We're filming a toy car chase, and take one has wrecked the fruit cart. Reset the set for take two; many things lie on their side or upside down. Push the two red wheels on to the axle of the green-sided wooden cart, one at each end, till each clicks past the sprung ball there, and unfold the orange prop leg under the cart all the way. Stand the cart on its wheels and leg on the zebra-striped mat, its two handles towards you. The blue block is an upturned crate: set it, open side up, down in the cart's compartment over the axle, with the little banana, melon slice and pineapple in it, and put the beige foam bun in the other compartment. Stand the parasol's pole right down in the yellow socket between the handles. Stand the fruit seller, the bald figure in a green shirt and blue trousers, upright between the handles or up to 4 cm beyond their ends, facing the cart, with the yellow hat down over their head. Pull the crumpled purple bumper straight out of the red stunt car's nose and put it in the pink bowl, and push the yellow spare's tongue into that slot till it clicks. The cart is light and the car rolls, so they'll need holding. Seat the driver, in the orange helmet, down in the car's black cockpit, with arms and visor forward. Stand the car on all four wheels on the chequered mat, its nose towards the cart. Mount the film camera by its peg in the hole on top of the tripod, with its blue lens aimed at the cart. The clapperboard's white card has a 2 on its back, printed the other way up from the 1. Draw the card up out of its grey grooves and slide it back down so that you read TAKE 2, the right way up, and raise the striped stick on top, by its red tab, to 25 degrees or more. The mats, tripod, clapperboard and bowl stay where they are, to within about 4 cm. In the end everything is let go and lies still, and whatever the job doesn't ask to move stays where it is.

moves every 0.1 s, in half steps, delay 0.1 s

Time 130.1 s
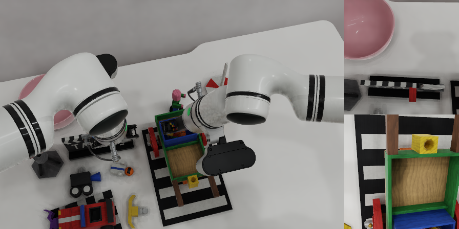C563 R500674334471591529407480470021e576587300 L471668322492597525597501526011e438572269

R553472529508504494500
R542490523505504495500
R545504519505504495500
R556510522505506495500
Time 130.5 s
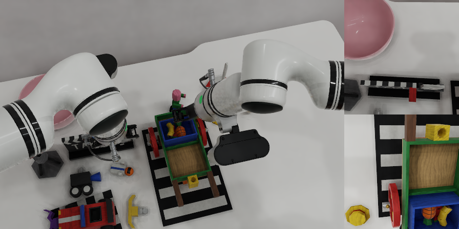C563 R508671338474591533406484471021e581584301 L471668322492597525597501526011e438572269

R571514532506508493500
R569512531508508494500
R569512529508506494500
R567514529506506493500
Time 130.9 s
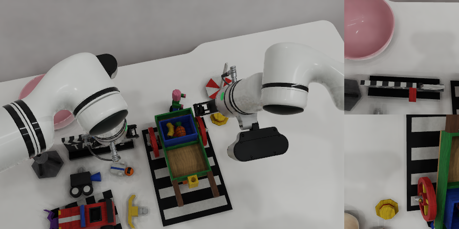C563 R520673344479590538404488475021e587584300 L471668322492597525597501526011e438572269

R567514531508508494500
R569512531508508494500
R568512527506506491500
R539506516505504495500
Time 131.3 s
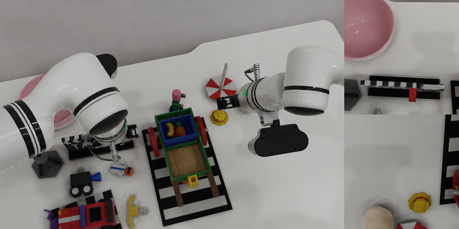C563 R533675350485589544402494479021e593585299 L471668322492597525597501526011e438572269

R534508514505504497500
R537508515505504497500
R545508519503504495500
R535506515503504497500
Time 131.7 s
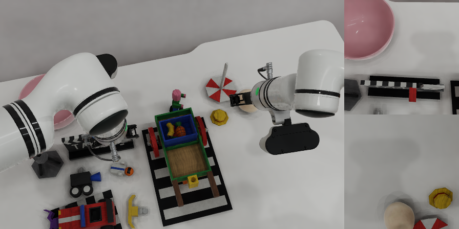C563 R540677353489588547402497482021e596585298 L471668322492597525597501526011e438572269

R526506511
R523506508502502499500
R520504509
R518502509502502499500
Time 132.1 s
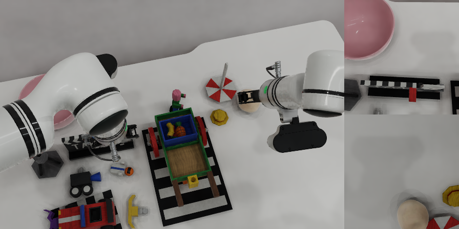C563 R545678355490587548401499483021e598585297 L471668322492597525597501526011e438572269

R517502508
R517504506503502497500
R519504507
R512504503
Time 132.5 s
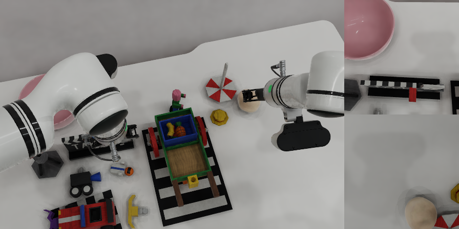C563 R548678356492586550401500484021e599585297 L471668322492597525597501526011e438572269

R506502501
hold
hold
R502500500500500500539
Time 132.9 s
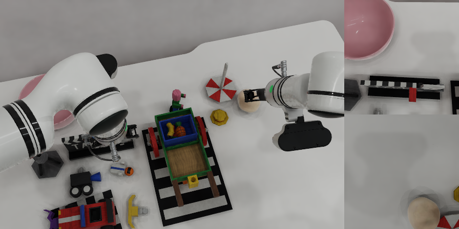C563 R548678357492586550401500484021e600585297 L471668322492597525597501526011e438572269

R502500500500500500539
R502500499500500500526
R500500498500500500508
hold
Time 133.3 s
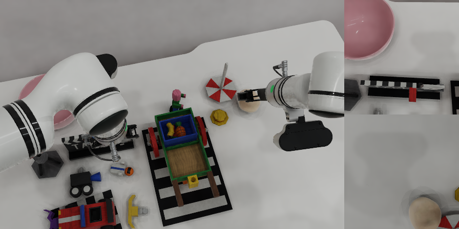C563 R549678357492586550401500484059e600585297 L471668322492597525597501526011e438572269

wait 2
R501520502500496500500
R502540507500492500500
R506554508498492500500
R504548507498492500500
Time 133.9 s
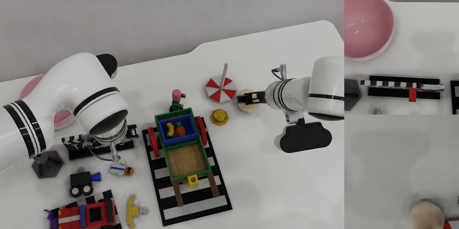C563 R549685358490586550402501479059e599588296 L471668322492597525597501526011e438572269

R503540505
R501532506
R498526508
R498520510500498500500
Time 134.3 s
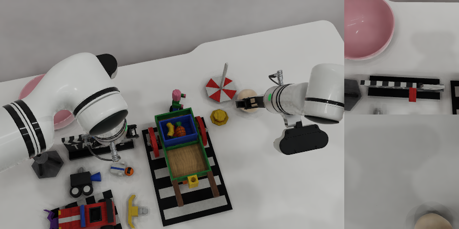C563 R550691359490587549403501478059e597591295 L471668322492597525597501526011e438572269

R496514507
R497508503
R495510503
R496512507
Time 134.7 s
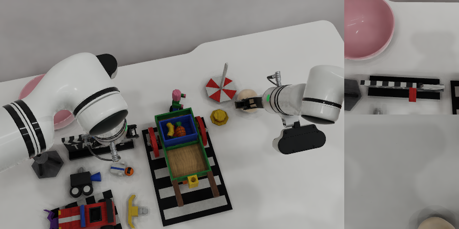C563 R549694361489587549403501477059e594592295 L471668322492597525597501526011e438572269

R496514507
R497510505
R496506501
hold
